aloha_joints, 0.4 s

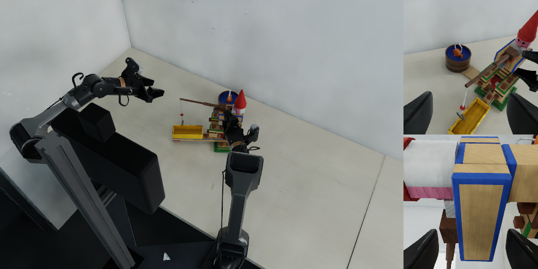R joints 21 111 -44 -29 -68 103, 408 -43 196, 68 73 3, 2 1 -100, 59. L joints -16 54 -57 -13 38 9, 280 181 349, 78 -37 -50, -39 -92 8, 64. Camera -346 -411 1176, 51 33 -79, 53 -85 -1
[-0.276, 0.949, -0.987, -0.227, 0.666, 0.161, 0.65, 0.358, 1.931, -0.766, -0.500, -1.179, 1.791, 0.60]

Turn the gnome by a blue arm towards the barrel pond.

[-0.276, 0.949, -0.987, -0.227, 0.666, 0.161, 0.65, 0.358, 1.929, -0.767, -0.504, -1.158, 1.811, 0.43]
